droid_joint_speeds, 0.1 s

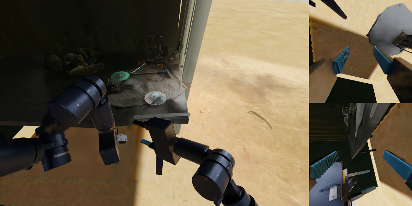R joints 121 -121 45 79 17 -53 -103, 483 159 98, 37 86 -34, -13 -31 -94, 91. L joints -134 -90 149 -122 -55 133 -35, 391 229 57, 0 -1 -100, -86 -51 1, 48. Torso joints 548. Base. Head 14 41. Camera 146 21 563, 73 18 -66, 24 -97 0

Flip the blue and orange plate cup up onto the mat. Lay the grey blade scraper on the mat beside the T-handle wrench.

[0.00, 0.00, 0.00, 0.00, 0.00, 0.00, 0.00, 0.01, 0.00, 0.00, 0.00, 0.00, 0.00, 0.00, 0.00, 0.48, 0.000, 0.050, 0.013, -0.04, 0.00, 0.00]
